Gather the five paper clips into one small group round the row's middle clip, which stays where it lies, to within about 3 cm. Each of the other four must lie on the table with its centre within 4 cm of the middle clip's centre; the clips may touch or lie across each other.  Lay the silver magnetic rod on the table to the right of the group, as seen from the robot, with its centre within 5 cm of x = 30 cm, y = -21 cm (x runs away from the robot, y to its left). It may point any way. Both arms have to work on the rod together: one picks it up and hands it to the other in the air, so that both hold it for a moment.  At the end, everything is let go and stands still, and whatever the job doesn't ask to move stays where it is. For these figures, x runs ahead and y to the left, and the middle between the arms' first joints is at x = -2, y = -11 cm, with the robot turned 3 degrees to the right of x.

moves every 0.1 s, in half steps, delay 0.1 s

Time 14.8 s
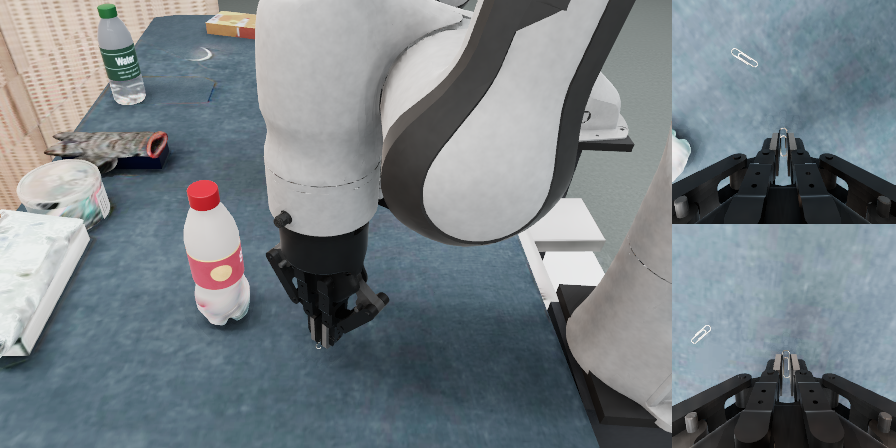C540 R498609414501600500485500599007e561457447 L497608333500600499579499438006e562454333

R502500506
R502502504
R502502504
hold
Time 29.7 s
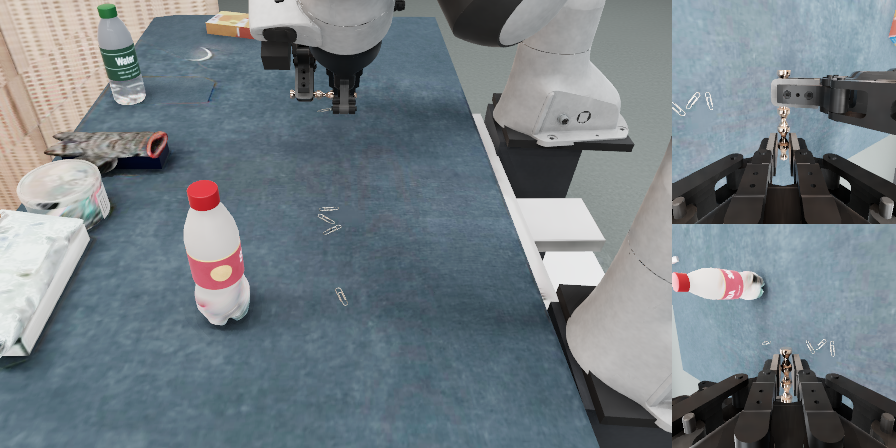C540 R490577401499579439500561579011e579452457 L502576400501579562501438579010e585452331

L500482484500500500523
L502466472500500500513
R504516528520500498490 L502462444484512502500
R508530554542500498490 L505462422470524502500
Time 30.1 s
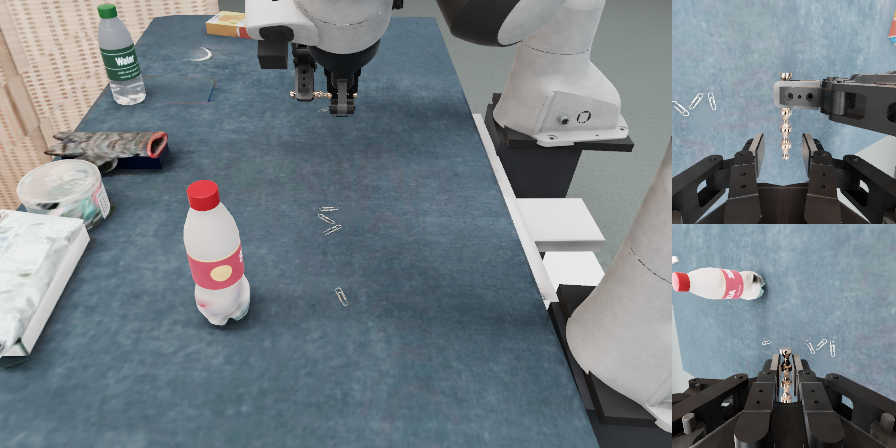C540 R490577401499579439500561579011e579452457 L501575398502579561502439579034e587452331

R519566578566500499490 L507490402452540508500
R529592588580502499490 L505518392442550512500
R537616578578502499490 L505550396438556516500
R537634568574504499490 L505570402436558518500
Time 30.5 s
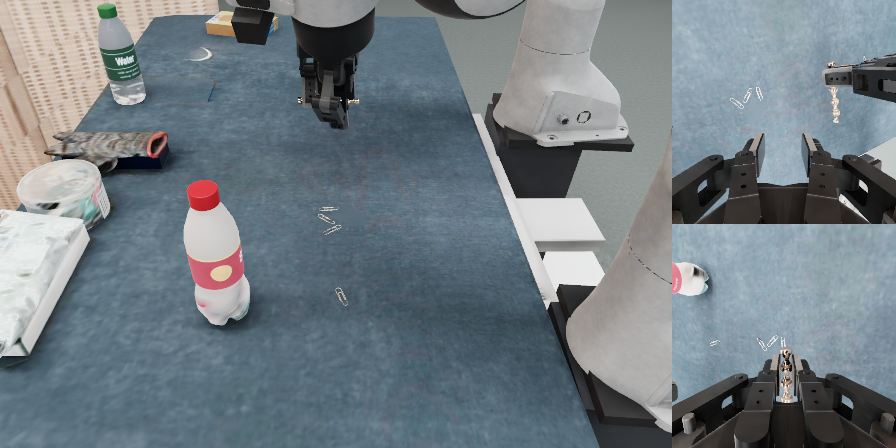C540 R492586412500594467499533594011e578453456 L501574383508591540522459589033e592453331

R530636550556504500490 L503586410444560520500
R522632536542504500490 L499598414450562524500
R510610522524504500490 L495608420464566524493
R502590514512504500490 L495612424476568520493
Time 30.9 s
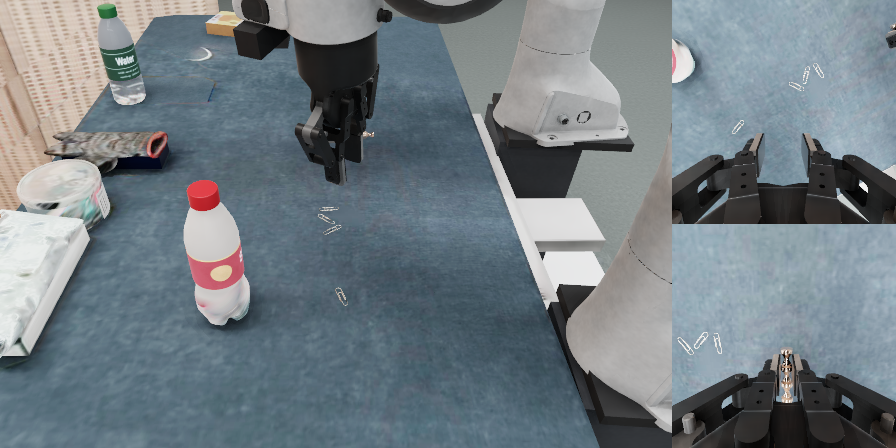C540 R497602419500600495498505600011e569455451 L502583370508599512547486587033e590453335

R496564510506504500490 L497616430488570514493
R492546508 L496618436494570510500
R488528504 L494610450498570506500
R486518502 L494602462500570502500
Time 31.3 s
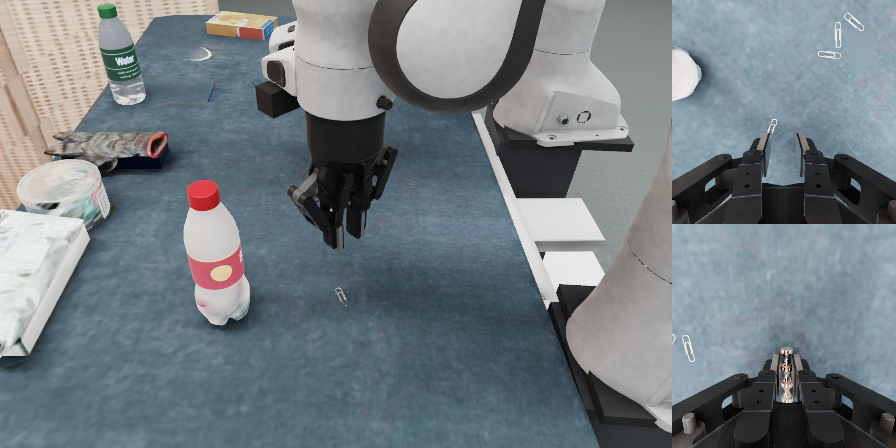C540 R500614421501600499499501600011e559458447 L502600358502600500576499564024e575452338

R484512502 L492580480500560502500
R484510502 L490560490502550502500
R484510502502504502519 L488536500502532504500
R486510502502504500519 L484518504502520504500
